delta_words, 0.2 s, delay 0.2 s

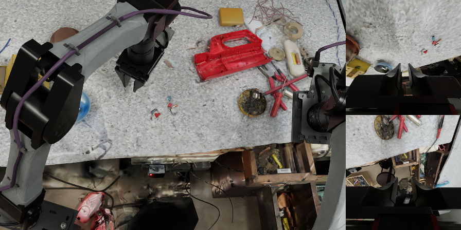R 367 665 220, 16 94 31, 99 -15 -7, 39. L -2 767 369, 2 100 2, 87 0 -49, 22. Camera 843, 12 93 35, 99 -13 0

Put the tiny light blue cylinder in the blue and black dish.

R right 0 open 1 L right 71 up 4 away 7 tipnear 1 ccw 16 close 1
